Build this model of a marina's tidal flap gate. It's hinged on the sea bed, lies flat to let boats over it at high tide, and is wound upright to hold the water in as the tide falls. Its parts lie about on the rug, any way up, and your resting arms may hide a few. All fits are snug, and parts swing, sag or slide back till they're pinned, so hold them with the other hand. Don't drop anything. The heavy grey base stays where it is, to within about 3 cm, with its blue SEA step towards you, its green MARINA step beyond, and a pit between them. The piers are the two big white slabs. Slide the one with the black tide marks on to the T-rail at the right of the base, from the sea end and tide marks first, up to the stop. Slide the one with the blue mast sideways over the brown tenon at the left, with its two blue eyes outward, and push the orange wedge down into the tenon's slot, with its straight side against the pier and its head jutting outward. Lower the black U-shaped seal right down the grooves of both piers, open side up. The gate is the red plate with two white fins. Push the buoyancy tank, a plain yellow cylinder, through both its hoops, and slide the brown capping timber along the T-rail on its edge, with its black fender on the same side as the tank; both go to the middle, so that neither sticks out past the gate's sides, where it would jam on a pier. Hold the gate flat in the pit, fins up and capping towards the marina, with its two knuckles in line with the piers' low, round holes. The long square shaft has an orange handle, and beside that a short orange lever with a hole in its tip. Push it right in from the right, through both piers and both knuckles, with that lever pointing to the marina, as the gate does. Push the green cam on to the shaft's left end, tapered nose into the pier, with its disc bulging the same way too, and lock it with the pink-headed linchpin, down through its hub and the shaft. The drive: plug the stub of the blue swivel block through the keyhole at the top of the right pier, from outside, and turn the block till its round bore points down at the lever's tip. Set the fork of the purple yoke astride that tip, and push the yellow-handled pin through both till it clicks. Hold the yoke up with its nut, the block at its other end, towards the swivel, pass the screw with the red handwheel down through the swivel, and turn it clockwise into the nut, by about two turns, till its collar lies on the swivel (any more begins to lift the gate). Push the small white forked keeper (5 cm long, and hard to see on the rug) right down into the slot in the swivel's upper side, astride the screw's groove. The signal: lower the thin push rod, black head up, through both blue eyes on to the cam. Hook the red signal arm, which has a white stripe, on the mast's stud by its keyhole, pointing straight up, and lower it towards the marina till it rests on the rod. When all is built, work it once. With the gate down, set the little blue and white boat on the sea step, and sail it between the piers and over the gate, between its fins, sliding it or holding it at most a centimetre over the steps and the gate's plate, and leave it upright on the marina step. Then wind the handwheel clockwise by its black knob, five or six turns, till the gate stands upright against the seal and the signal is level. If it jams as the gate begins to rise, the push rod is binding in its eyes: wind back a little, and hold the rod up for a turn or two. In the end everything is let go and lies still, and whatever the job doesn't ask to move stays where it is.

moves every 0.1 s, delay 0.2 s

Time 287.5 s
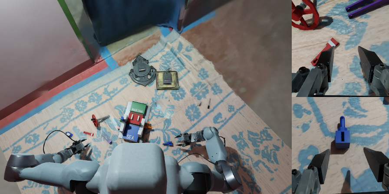C570 R556875295430571492488499599054e605767230 L384869293544575549550525417036e357722248

R503501497 L473503485496495500500
R502501498 L469503483495492499500
R502500499 L461505478494491501500
R502500499 L474504484496495501500
R502501499 L474503485496494500500e499501491
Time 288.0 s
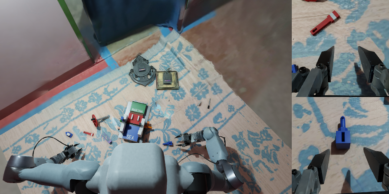C570 R556875295429570492488499599054e607766231 L370871285539578549562517424036e357722246

R502501499 L468503482495491499500e499502489
R502500498 L462504478494491500500
R501500498 L472503486496495501500
R501501498e504496503 L474502487497495501500
R502501498e505496503 L470503484496492500500
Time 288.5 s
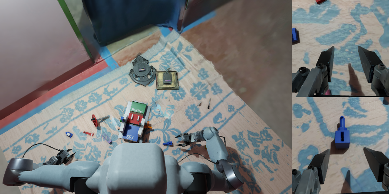C570 R556875295430571492488499599054e607766232 L358872276535581547571510430036e357723242

R503501498 L462503479494491500500
R502501498 L473502487496494501500
R502500498 L476502489497495501500
R502500498 L477502488497494500500
R502501498 L474502486496495501500
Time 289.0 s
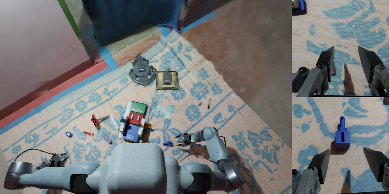C570 R556875295430571492488499599054e608765232 L348874270531583546580503440036e357726239

R502501498 L478501489497496500500
R502501498 L482501492498497500500
R501501498 L485500494498498501500e500502491
R501501498 L487500495498498501500e500500490
L488499496499497501500
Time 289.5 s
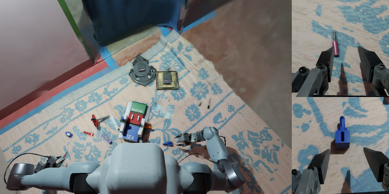C570 R556875295430571492488499599054e608765232 L340874264529585544584500445036e358729237

L488500495499497501500
L489500495
L489501495498498501500
L490500496
L493499498
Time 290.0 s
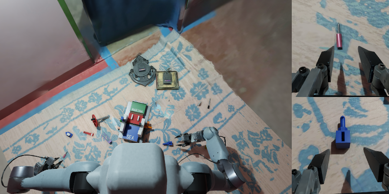C570 R556876295430571492488499599054e608765232 L336875262527586544586499449036e358729234

L495499499e500500495
L496500500e500500495
L496500500
L496500499
L496499498
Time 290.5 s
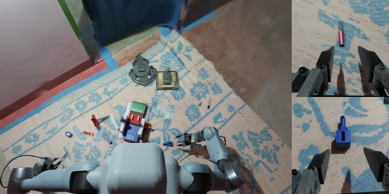C570 R557876295430571492488499599054e608765232 L336875262527586544586499449036e358729234

L496499498
L496499499
L496499499
L496500499
L496500499
L496499499
L496499499
L496499499
L496499500
L496499500
L496499499
L496499499
L496499500
L496499500
L496499500
L496499499
L496499499
L497499500
L497500500
L498505502500499500488
L498511505500498501488
